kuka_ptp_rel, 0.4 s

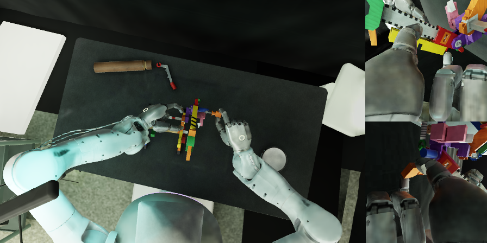R joints 81 -59 -23 107 -121 -49 -35, 475 -115 176, 61 53 -59, -75 14 -65, 21, tips -47 -81 197, -45 -110 197, -27 -79 96, -7 -82 91, 12 -87 82. L joints 125 -39 -57 112 -13 -29 5, 430 31 204, -10 -80 -60, 92 16 -36, 55, tips -57 63 197, -56 129 197, -26 78 96, -7 82 92, 11 86 82. Camera 381 10 1287, 4 1 -100, 16 -99 0

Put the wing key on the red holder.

R: PTP_REL {A1 -7.35, A2 -0.27, A3 7.62, A4 0.43, A5 -5.26, A6 2.68, A7 -1.08}
R: GRIP(0.0)
L: GRIP(57.2)
